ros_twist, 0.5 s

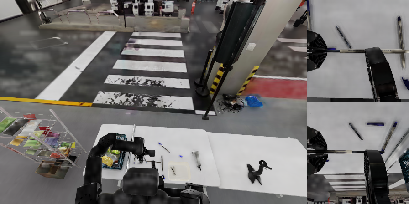R 380 -39 106, 86 16 -49, 50 -1 87, 8. L 395 68 111, 0 -1 -100, -100 4 0, 4. Camera -56 -59 1377, 70 3 -72, 5 -100 1

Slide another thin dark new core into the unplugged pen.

right_twist: {linear: {x: 0.000, y: 0.000, z: 0.000}, angular: {x: 0.00, y: 0.00, z: 0.00}}
right_gripper: {position: 0.000}
left_twist: {linear: {x: -0.002, y: -0.043, z: 0.000}, angular: {x: 0.00, y: 0.00, z: 0.00}}
left_gripper: {position: 0.000}
